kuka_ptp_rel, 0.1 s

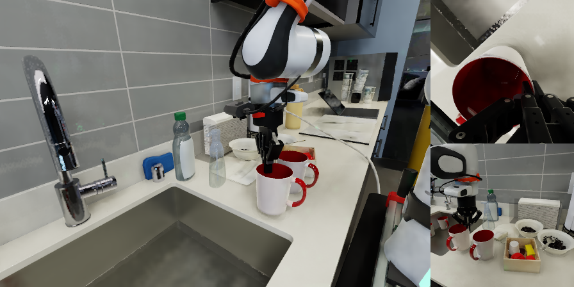R joints -22 -16 22 -162 20 140 112, 334 8 268, -8 9 -99, 77 -63 -12, 7. Camera 94 462 519, 64 -69 -33, -74 -67 -4

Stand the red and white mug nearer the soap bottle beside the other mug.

PTP_REL {A1 -0.07, A2 0.33, A3 -0.02, A4 0.08, A5 -0.12, A6 0.16, A7 0.25}
GRIP(0.0)
